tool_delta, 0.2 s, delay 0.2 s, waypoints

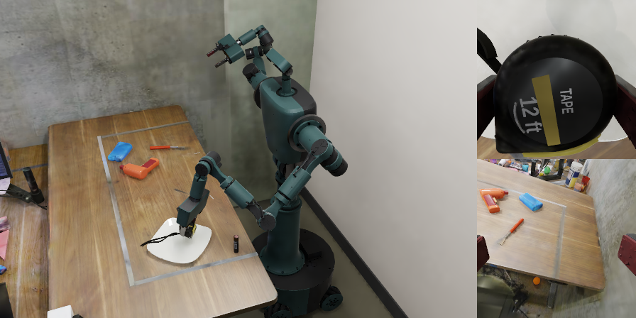R -126 874 2157, -84 45 -31, -45 -26 85, 86. L -190 1168 1254, -25 97 0, 42 10 90, 63. Base. Camera 1248, 0 56 83, 100 0 0

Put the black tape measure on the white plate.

R500500500500500500500 L497502515500500500483 B500500500
